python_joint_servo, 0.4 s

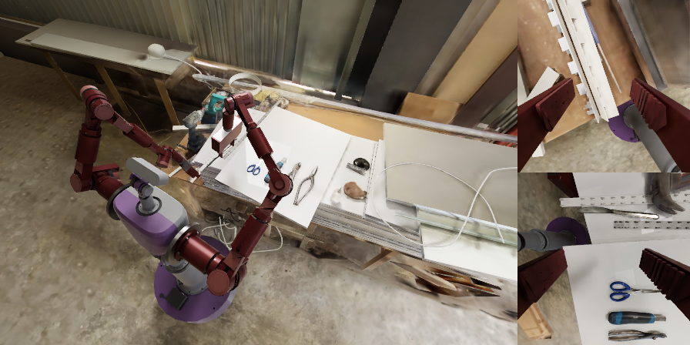R joints 41 86 7 -61 118 102 -25, 441 -30 366, -1 18 -98, 100 -2 -1, 80. L joints 117 -97 -104 -122 -129 3 -50, 381 210 52, 28 -9 -96, -27 -96 1, 61. Camera -90 -563 1241, 47 31 -82, 55 -84 0
right.servo_j([0.721, 1.497, 0.115, -1.060, 2.065, 1.787, -0.430])
right.gripper.move(0.080)
left.servo_j([2.046, -1.695, -1.808, -2.134, -2.251, 0.054, -0.869])
left.gripper.move(0.061)

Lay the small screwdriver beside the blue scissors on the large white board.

right.servo_j([0.719, 1.505, 0.126, -1.054, 2.061, 1.791, -0.478])
right.gripper.move(0.079)
left.servo_j([2.043, -1.704, -1.806, -2.139, -2.254, 0.047, -0.871])
left.gripper.move(0.062)
